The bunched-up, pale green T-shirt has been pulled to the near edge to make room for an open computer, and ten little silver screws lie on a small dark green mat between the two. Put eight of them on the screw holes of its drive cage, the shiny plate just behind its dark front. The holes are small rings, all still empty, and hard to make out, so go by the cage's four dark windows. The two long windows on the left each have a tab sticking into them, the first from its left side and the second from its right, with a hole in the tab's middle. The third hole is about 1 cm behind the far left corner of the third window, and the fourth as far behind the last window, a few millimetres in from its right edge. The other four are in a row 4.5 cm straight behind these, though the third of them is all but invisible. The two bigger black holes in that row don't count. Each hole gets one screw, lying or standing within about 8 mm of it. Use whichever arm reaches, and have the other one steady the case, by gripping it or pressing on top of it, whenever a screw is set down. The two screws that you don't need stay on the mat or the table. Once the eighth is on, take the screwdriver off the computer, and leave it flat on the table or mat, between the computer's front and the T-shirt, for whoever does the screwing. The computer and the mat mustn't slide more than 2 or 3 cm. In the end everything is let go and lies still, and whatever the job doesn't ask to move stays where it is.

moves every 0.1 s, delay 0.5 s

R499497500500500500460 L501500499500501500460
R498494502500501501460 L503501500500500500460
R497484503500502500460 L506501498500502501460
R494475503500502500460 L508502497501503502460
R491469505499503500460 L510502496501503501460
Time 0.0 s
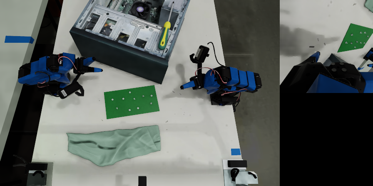C570 R548660316439579504573554542114 L477647328585551514448584515114

R490467506499504500460 L511501495500503501460
R492473506499504500460 L509501496500503502475
R492474506498506499472 L511501496501503501489
R489470508497507499490 L515501494501504501500
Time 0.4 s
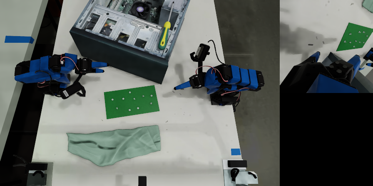C570 R547656316441580504574553542064 L479648327584552512446583516065

R491475507498507500500 L512502496500503502500
R489477508497508500500 L516501494500504502500
R486473510496510499500 L522502491501505503500
R489480508497508499500 L516501494501504502500
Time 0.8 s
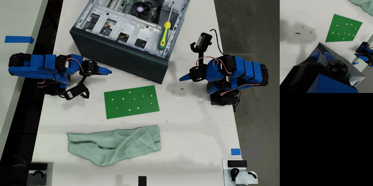C570 R543643317439579505573555540005 L483649325584554508445582518019

R486484510496509500500 L520502493497501503500
R480480513494512500500 L529503490493499504500
R476487515494513499500 L528503491489495504500
R474496516495512499500 L524502493486491503500
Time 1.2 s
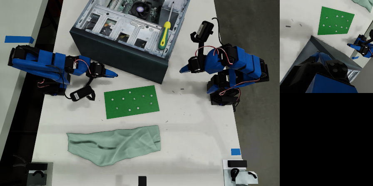C570 R538632320439579507576556532000 L489650322582558503443579521018

R481504513497508499500 L520503495486490504500
R489507509498505499500 L517504497486490505500
R496508506499504500500 L515503497486489504500
R498510504 L514504497487489504500
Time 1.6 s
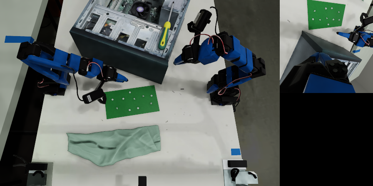C570 R530624323440579509579558519000 L499652319578562498439577516018

R501510503 L513505497487489504500
R502510503 L512504498487488504500
R502511503499502498500 L511504499487488504500
R502514503499502497500 L511504498487488503500
